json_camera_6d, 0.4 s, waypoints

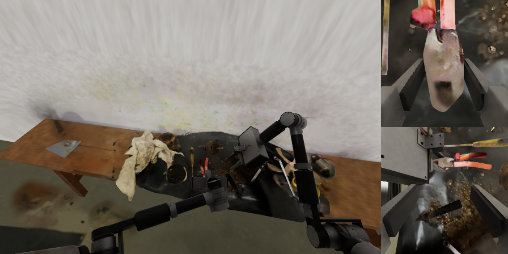R 186 155 735, -50 62 60, 4 -68 73, 50. L 81 279 840, 0 30 96, 100 1 0, 35. Base. Camera 804, 0 -73 -68
{"right": {"position": [0.186, 0.155, 0.735], "rotation": [-0.865, -0.390, -0.317, 0.039, -0.681, 0.731], "gripper": 0.050}, "left": {"position": [0.081, 0.279, 0.840], "rotation": [0.009, -0.955, 0.295, 1.000, 0.010, 0.001], "gripper": 0.035}, "base": [0.000, 0.000, 0.000]}

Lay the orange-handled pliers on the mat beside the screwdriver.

{"right": {"position": [0.186, 0.156, 0.735], "rotation": [-0.865, -0.389, -0.316, 0.039, -0.681, 0.731], "gripper": 0.048}, "left": {"position": [0.082, 0.282, 0.846], "rotation": [0.007, -0.956, 0.294, 1.000, 0.006, -0.004], "gripper": 0.047}, "base": [0.000, 0.000, 0.000]}
